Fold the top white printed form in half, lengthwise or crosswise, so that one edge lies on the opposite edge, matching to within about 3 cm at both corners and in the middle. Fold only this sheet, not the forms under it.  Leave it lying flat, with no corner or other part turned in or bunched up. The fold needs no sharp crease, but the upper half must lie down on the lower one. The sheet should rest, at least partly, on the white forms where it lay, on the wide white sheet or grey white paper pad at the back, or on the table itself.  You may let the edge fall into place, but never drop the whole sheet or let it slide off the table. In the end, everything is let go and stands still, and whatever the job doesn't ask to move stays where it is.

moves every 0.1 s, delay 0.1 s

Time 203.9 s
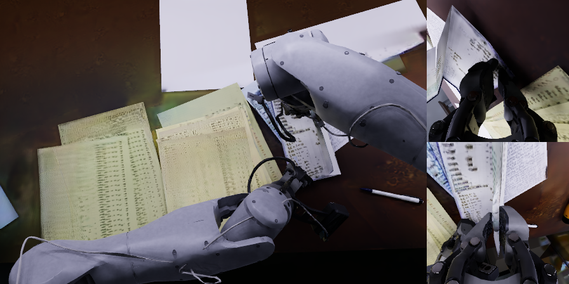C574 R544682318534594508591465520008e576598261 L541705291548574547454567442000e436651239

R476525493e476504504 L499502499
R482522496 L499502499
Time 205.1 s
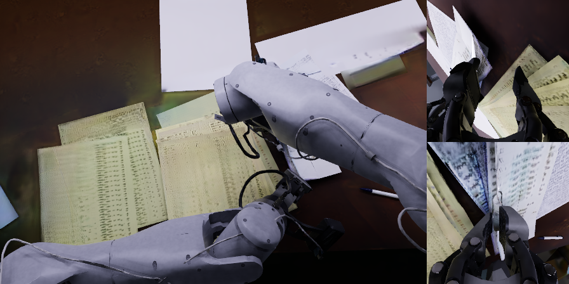C574 R533699315534594508591465521008e564604263 L536698283547575547453566442039e429651237

R500503500e495495500 L499494493
R501500503 L499494494
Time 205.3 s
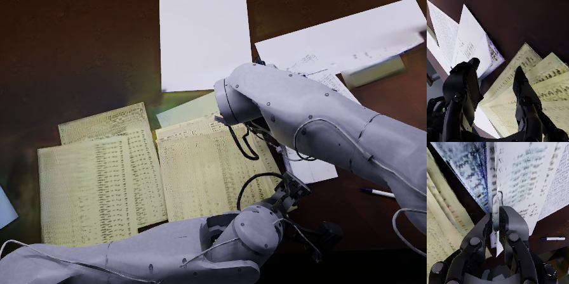C574 R533700314534594507591465521008e563603263 L535698281547575547453566442039e428651237

R501501503 L499494494
R500502502 L499494495
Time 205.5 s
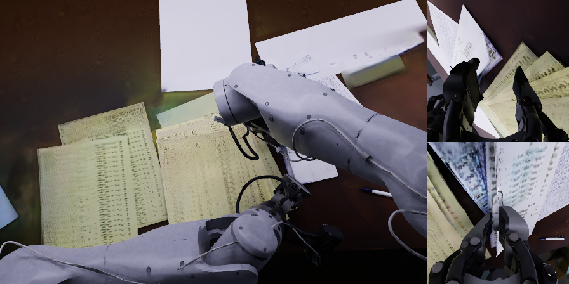C574 R533700315534594508591465521008e562603263 L535697280547575547453566442039e428651237

R500502500 L500495496e497496503
L501496498e498495504
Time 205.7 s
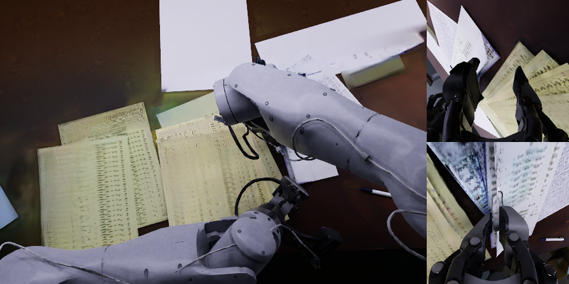C574 R533700315534594508591465521008e562603263 L534697279547575547453566442039e427651237

L501495501
L501495501
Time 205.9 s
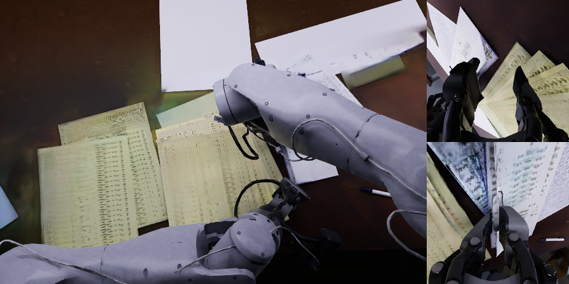C574 R533700315534594508591465521008e562603263 L534697279547575547452566442039e427650237

L501496501
L502496501
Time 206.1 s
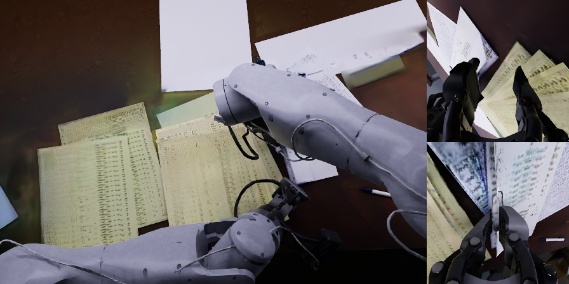C574 R533700315534594508591465521008e562603263 L534697279547575547453566442039e427650237

L501496502
L501497501
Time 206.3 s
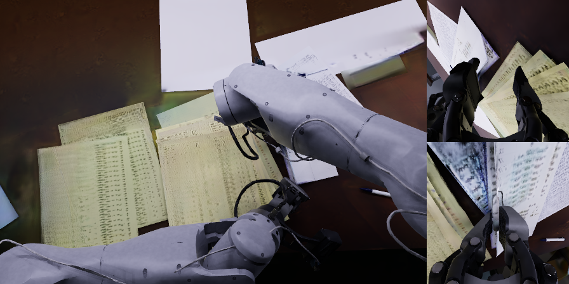C574 R533700315534594508591465521008e562603263 L534696279547574547453567442039e427650237

L501498501
hold
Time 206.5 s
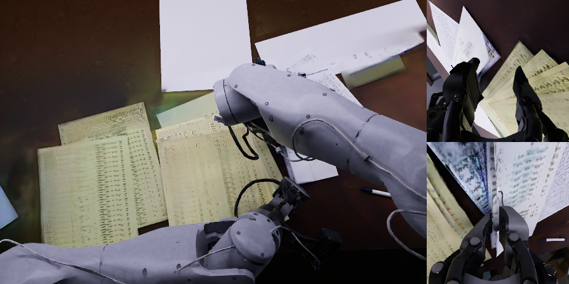C574 R533700315534594508591465521008e562603263 L534696279547574547453567442039e427650238

hold
R500500500500500500521
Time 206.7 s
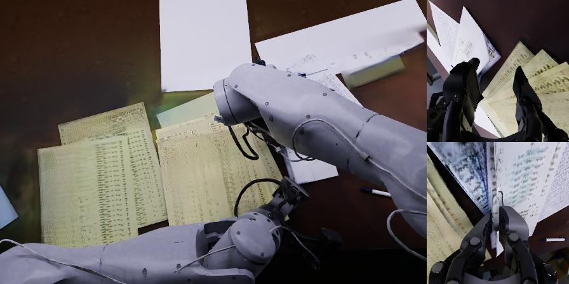C574 R533700315534594508591465521008e562603263 L534696279547574547453567442039e427650238

R500500500500500500521
R500500500500500500516
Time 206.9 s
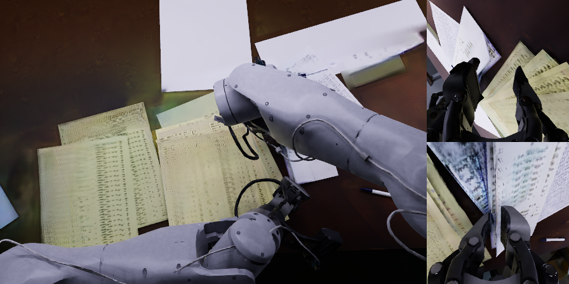C574 R533700315534594508591465521025e562603263 L534696279548574547453567442039e427650238

hold
hold
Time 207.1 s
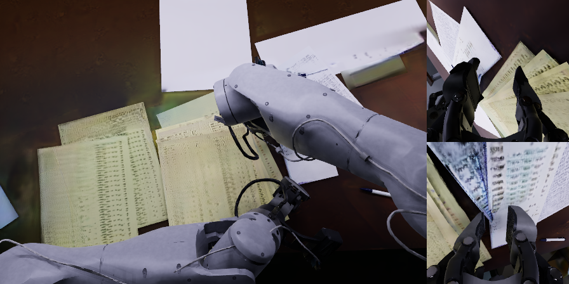C574 R533700315534594508591465521028e562603263 L534696279548574547453567442039e427650238

hold
hold
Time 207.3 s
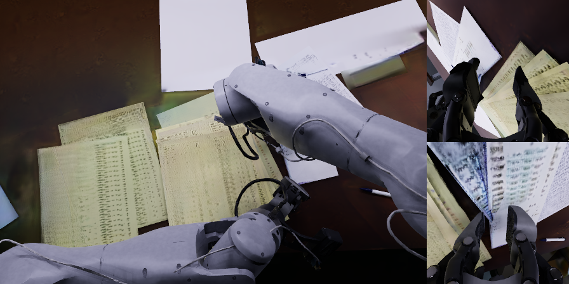C574 R533700315534594508591465521028e562603263 L534696279548574547453567442039e427650238

R498490500502500504512 L494495498500500500510
R495479500505499507512 L488490497500500500510
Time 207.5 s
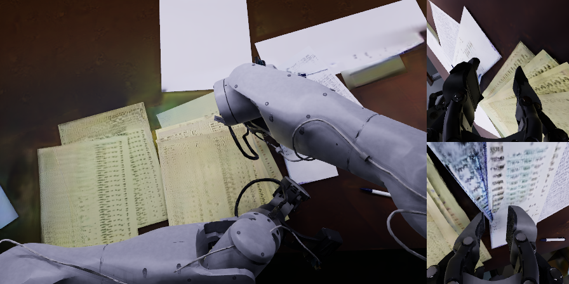C574 R532700314532594509592467521032e565602263 L534695279548574547453567442043e426650237

R498467503508498510529 L481487496500500500525
R501462502510498512523 L478485495500500500520
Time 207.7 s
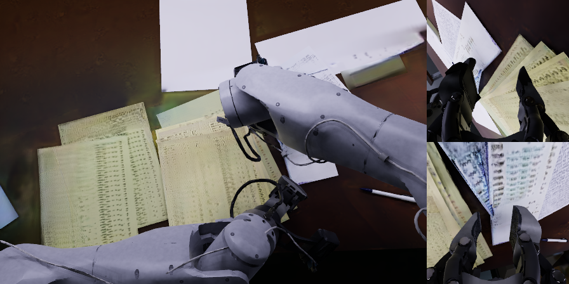C574 R531694315526596515594472521047e571599262 L530692278548574547453567442056e422649237

R503471502508499509513 L484489496500500500512
R508473503507499509524 L485489496500500500522
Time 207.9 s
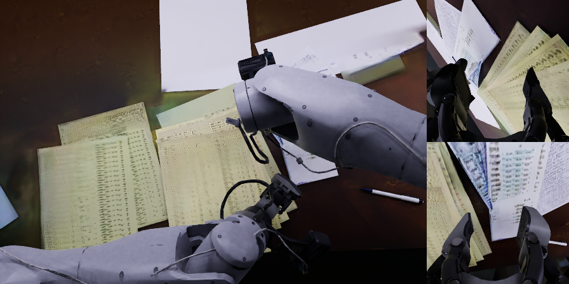C574 R532687315519596521595477519060e579596260 L527690277548574547454567442067e419649236

R513469505509498510523 L482487495500500501520e483490502
R514470506508499509514 L484488496500500501512e484488503
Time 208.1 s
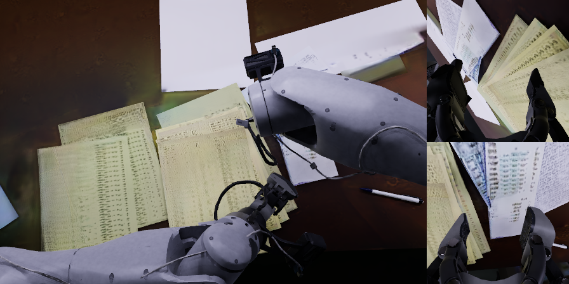C574 R534682316512595527596482520080e586594257 L523687277548574547454567442085e416647237

R515475505507499509525 L487490497500500500521
R515479505507498509523 L488493496500500500519
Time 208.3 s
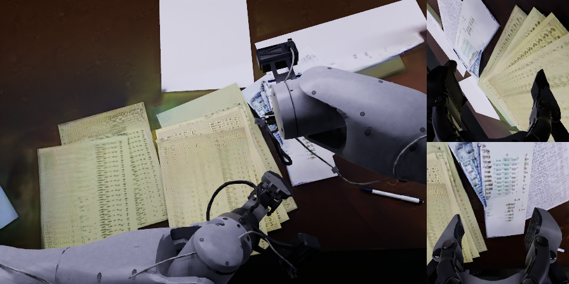C574 R536677316506595532597487520090e594593253 L521685276548574547453567442094e413645237

R516481505507499508514 L489493498500500500512
R513484504506500506500 L491494498
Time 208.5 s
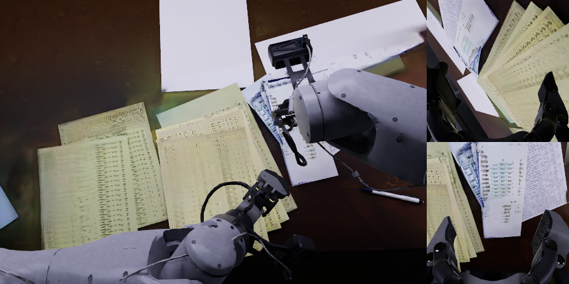C574 R539674317500593537597492521104e600593249 L519684275548574547454567442105e411645236

R507491502503500503500 L494497499
R505492503503499503517 L496498499500500501515e495492504
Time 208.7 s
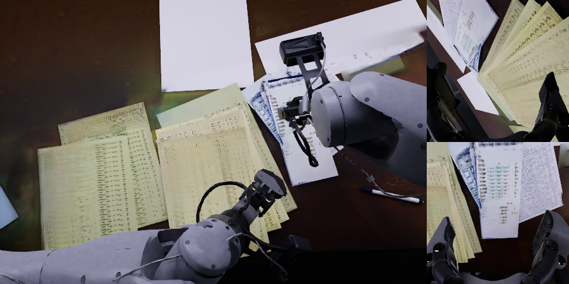C574 R541672317498592539598494520104e604593247 L518683275548574547454567442106e410644237

R505492503504499503517e510495491 L496498498500500501515e495491505
R507492503503500503511e510495491 L495498499501501501509
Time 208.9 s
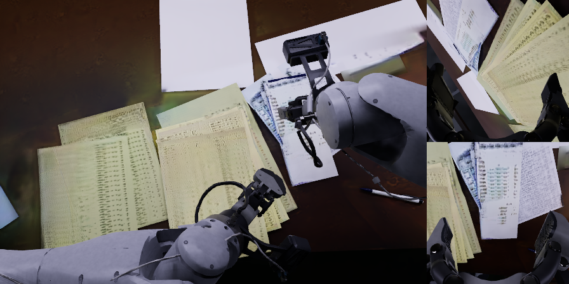C574 R542671318495591542598495521119e605592246 L517682275548574547454567442119e409642237

R506493502502499503500 L496499498
R506493503503499503500 L496499498
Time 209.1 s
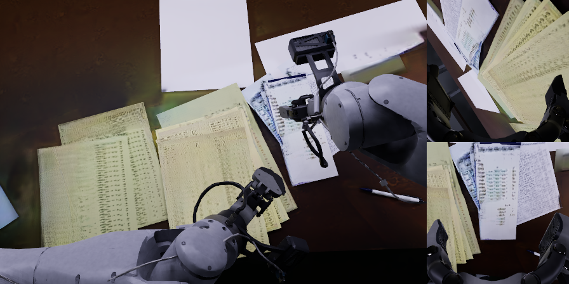C574 R543670318493590542598497521121e607592244 L516681275548574547454567442120e408642238

R506493503503500503500 L496499498
R505493502503500503500 L496499499
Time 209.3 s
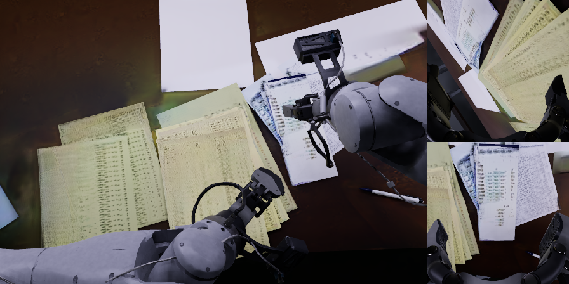C574 R544669318492589544598499522121e609592242 L516681275548574547453567442120e408641237

R503494502 L497499499
R501496501 L498500499
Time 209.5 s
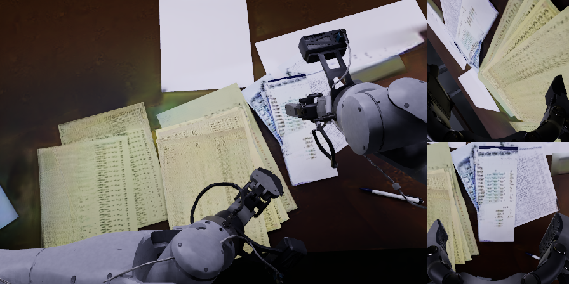C574 R545668318490589545598500521121e610593241 L515681275548574547453567442120e407641237

R500497501
R500498501
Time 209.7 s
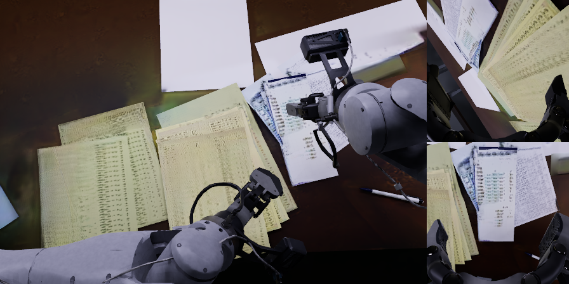C574 R545668318490588546598500522121e611593241 L515681275548574547453567442120e407641237

R500497502
R499497502
R500498501
hold
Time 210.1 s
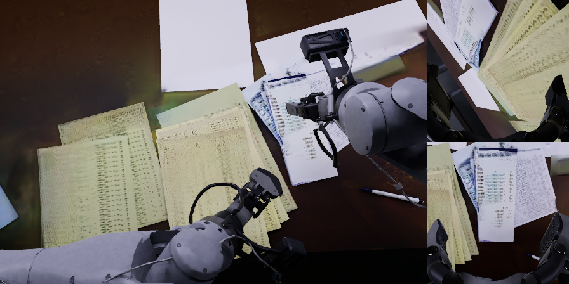C574 R545667319490588546598500522121e611593241 L515681275548574547453567442120e407641237

hold
hold
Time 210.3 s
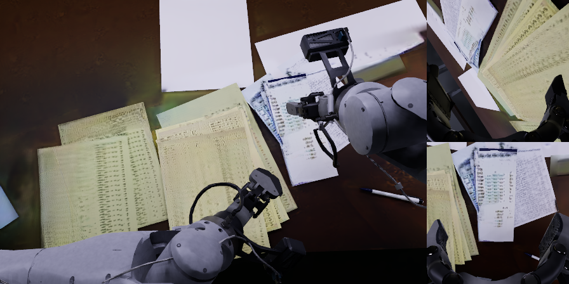C574 R545667319490588546598500522121e611593241 L515681275548574547453567442120e407641237

hold
hold
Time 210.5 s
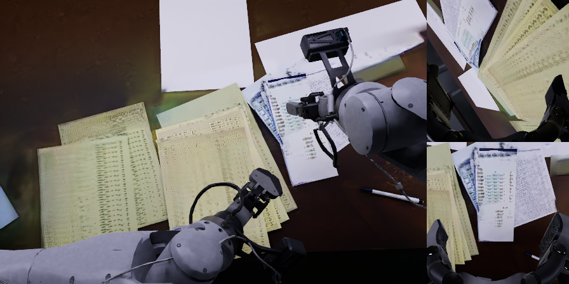C574 R545667319490588546598500522121e611593241 L515681275548574547453567442120e407641237

hold
hold
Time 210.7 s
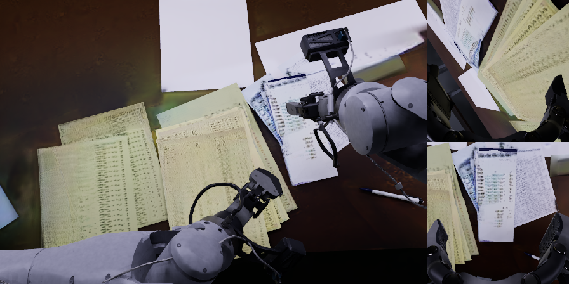C574 R545667319490588546598500522121e611593241 L515681275548574547453567442120e407641237

hold
hold
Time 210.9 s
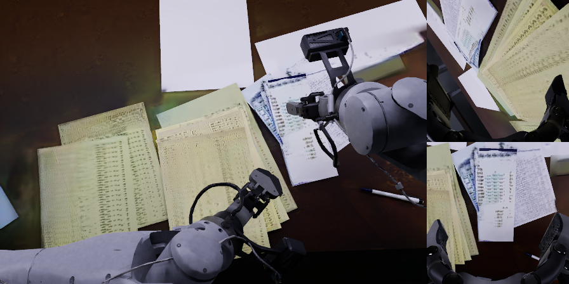C574 R545667319490588546598500522121e611593241 L515681275548574547453567442120e407641237

hold
hold
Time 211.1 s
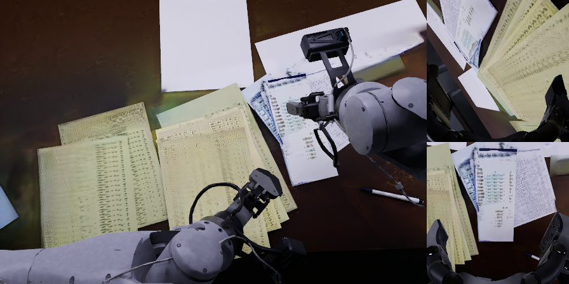C574 R545667319490588546598500522121e611593241 L515681275548574547453567442120e407641237

hold
hold
